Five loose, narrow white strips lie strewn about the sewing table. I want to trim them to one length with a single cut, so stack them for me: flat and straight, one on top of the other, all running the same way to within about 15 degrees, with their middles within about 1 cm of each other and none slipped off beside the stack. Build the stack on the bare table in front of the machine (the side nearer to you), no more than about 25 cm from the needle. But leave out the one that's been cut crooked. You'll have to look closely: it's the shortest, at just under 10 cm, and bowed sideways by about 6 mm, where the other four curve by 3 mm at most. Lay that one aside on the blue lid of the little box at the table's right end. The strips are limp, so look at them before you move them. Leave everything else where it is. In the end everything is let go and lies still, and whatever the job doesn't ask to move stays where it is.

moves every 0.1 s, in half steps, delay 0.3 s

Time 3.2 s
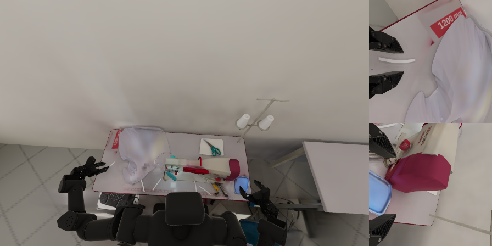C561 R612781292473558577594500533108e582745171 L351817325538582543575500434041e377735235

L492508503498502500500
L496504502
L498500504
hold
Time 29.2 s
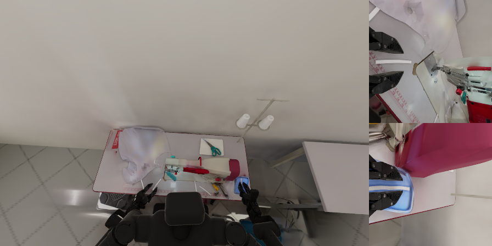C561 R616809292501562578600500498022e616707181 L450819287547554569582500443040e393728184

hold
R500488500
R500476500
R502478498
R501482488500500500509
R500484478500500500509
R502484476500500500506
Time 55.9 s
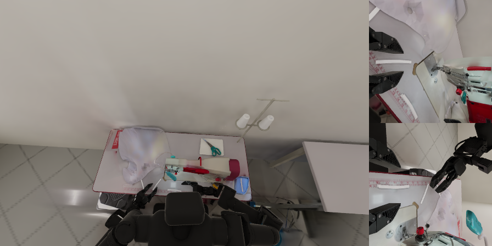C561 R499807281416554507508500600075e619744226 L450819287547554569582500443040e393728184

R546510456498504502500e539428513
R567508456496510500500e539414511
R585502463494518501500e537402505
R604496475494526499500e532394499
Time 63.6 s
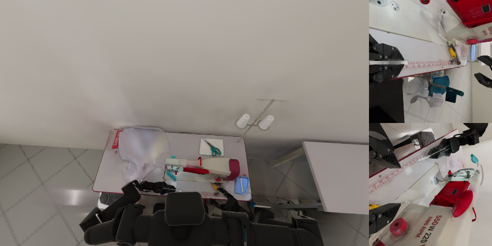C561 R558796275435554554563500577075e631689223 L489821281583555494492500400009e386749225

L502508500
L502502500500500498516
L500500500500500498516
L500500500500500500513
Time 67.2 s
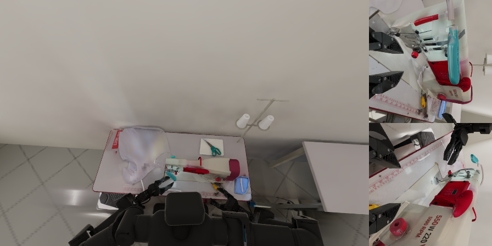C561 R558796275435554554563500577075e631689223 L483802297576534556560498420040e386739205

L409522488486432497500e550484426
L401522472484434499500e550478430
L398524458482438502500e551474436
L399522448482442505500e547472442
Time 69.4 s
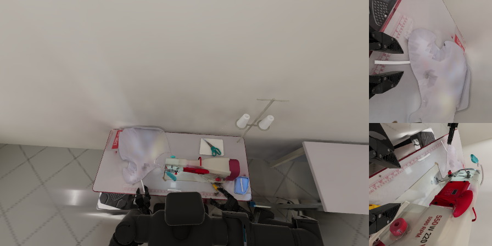C561 R558796275435554554563500577075e631689223 L427817285469555577593500537040e413735172

L497522514500500500491
L499518508500502500494
L501516506
L500512504
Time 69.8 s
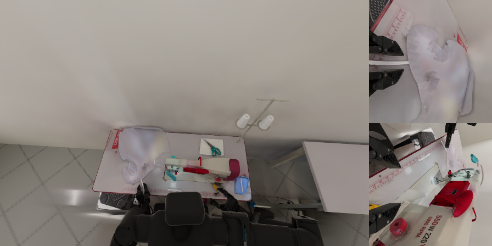C561 R558796275435554554563500577075e631689223 L424824290468555577592500538030e415742176

L500510502
L500506502500500500476
L502502502500500500476
L502502502502500500485
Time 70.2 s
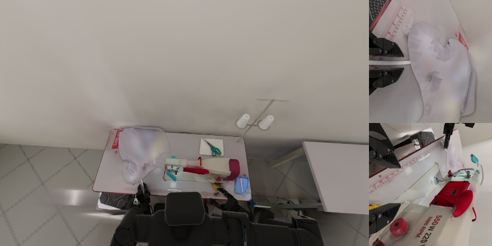C561 R558796275435554554563500577075e631689223 L424828291468555577593501538025e416744177

L500502502500500500492
L500502502500500500492
L500502502500500500492
L500478500
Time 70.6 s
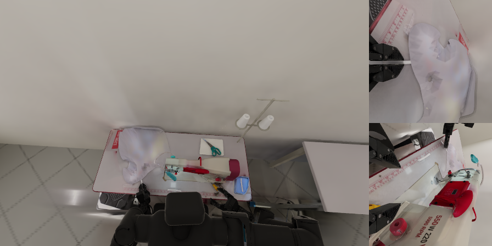C561 R558796275435554554563500577075e631689223 L424828291468554578592500538009e416745177

L500456500
L497450490
L496458480
L496464472
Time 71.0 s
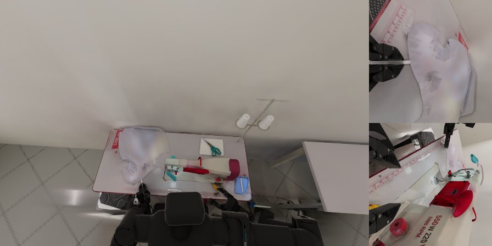C561 R558796275435554554563500577075e631689223 L424825291468555577592500538009e415743177

L496462474
L499476484
L498490496
L498496500
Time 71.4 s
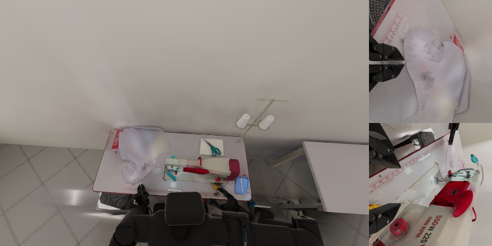C561 R558796275435554554563500577075e631689223 L424817288468555577593500538009e413737174

L498496500
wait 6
L500500504500504500492e494498502
L505498512502512500492e479496510
L512498521504522502492e461492519
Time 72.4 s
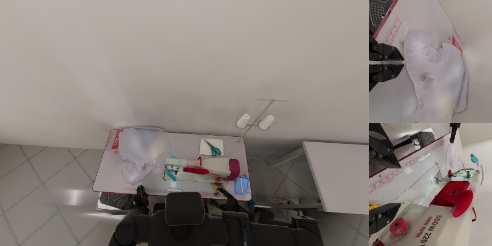C561 R558796275435554554563500577075e631689223 L424815286468554578592500538009e412734173

L518498527504534504492e444488531
L527496532504544504492e429482542
L535494535504552506492e418476557
L545494534504560506492e414472571
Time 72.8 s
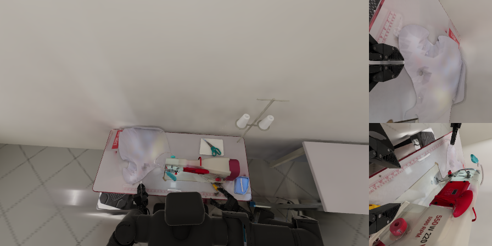C561 R558796275435554554563500577075e631689223 L426814290478552582597500526009e406733176

L555492532504566504492e413468586
L562492523504570504492e418464599
L569490514502574506492e425462611
L574492502501576506492e436458620
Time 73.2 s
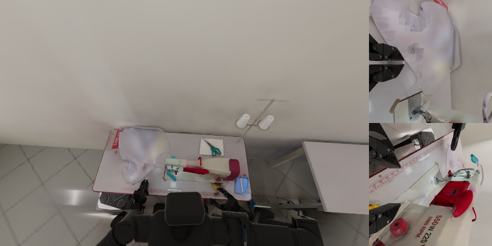C561 R558796275435554554563500577075e631689223 L436812297512549587599502485009e390727189

L575490490498576504492e449458629
L572492478497576506492e463458630
L568492468497574506492e477462628
L559492463496570504492e490466625
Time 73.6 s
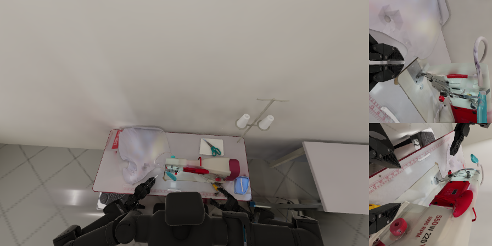C561 R558796275435554554563500577075e631689223 L452809299555548568576504435009e375720212

L551494458494566504492e502468616
L544496454494560504492e511476601
L527494466496550504492e515476587
L520496470496540504492e516482571
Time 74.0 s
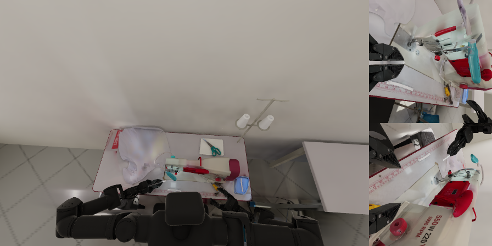C561 R558796275435554554563500577075e631689223 L466807291581551529531503405009e370711238

L514498479498528504492e514486551
L507498489498516502492e508492529
Le503496510
L496502502
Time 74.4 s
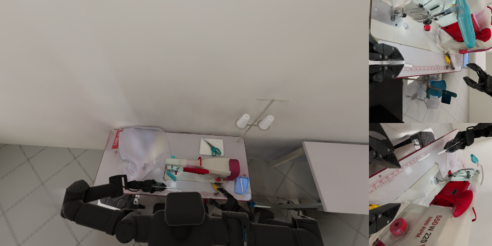C561 R558796275435554554563500577075e631689223 L473806283584554498497500400009e373708255

L496502500
L496502502
L496502502
L496502502
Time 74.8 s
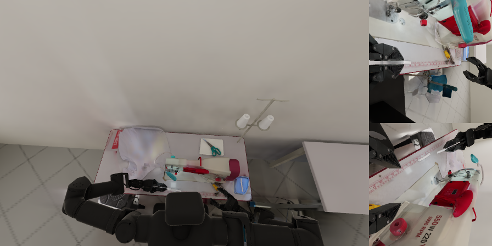C561 R558796275435554554563500577075e631689223 L473805282584554493492500400009e374707259

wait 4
L520514498
L540530497
L549538488
L547540488
L545542488
L545542488
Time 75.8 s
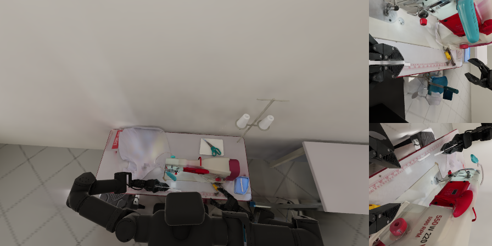C561 R558796275435554554563500577075e631689223 L478809283584555495493501400009e378709266

L533536489
L521528492
L512520497
L510516497
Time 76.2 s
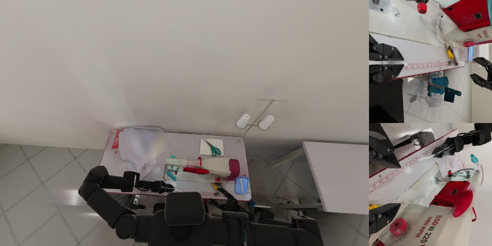C561 R558796275435554554563500577075e631689223 L487817281584555494493500400009e385715277

L506514498
L504514496
L502512498
L502508498
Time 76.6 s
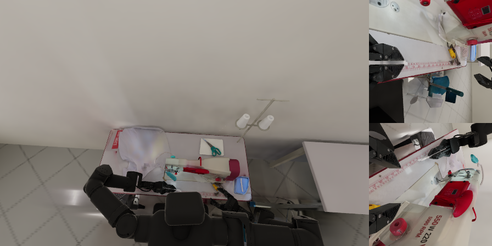C561 R558796275435554554563500577075e631689223 L489821281584555494492500400009e388718279

L502504498500500500516
L502500498500500500516
L502500498500500500513
L502500498500500500505
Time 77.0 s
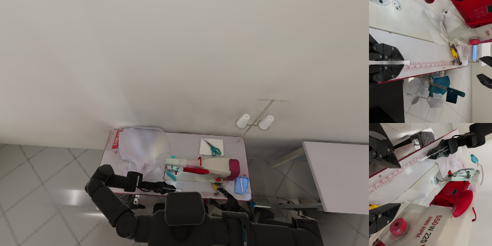C561 R558796275435554554563500577075e631689223 L489823281584555494493500400010e389720280

hold
hold
hold
L502486498
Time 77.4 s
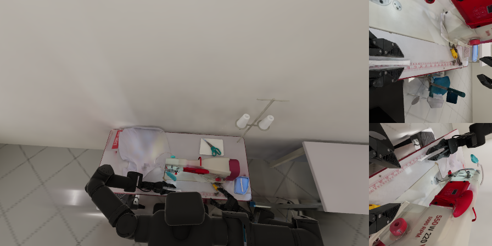C561 R558796275435554554563500577075e631689223 L489823281583555494493500400024e388719280

L502470500
L480458504502500500506
L460456505502500500506
L453456508500500500510
L455454510500500500507
L457452510502498500540
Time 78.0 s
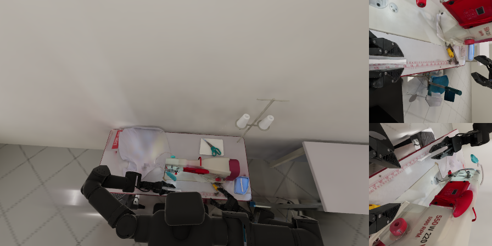C561 R558796275435554554563500577075e631689223 L487817280584555493492500400026e385715276

L455454510502498500540
L475472508502498500532
L493490511502498500514
L500498502500500498505
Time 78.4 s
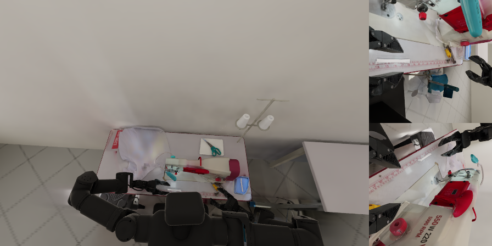C561 R558796275435554554563500577075e631689223 L477808281583555493491499400052e377708266

hold
hold
hold
hold
